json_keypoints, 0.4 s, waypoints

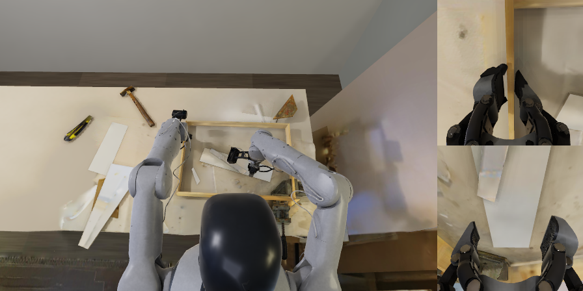R 487 -117 33, 1 2 -100, 96 -28 0, 90. L 638 220 31, 38 -1 -93, -3 -100 0, 9. Camera 40 21 1161, 44 2 -90, 3 -100 -1
{"right": {"points": [485.6, -119.7, 152.5, 434.2, -101.9, 32.3, 539.7, -132.4, 32.8]}, "left": {"points": [592.7, 221.7, 142.4, 637.6, 205.9, 31.2, 638.4, 235.0, 31.2]}}

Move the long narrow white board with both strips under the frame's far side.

{"right": {"points": [476.1, -154.4, 152.6, 424.7, -135.8, 32.5, 530.2, -166.3, 32.9]}, "left": {"points": [592.9, 221.6, 142.4, 637.9, 210.3, 31.3, 638.4, 230.3, 31.3]}}
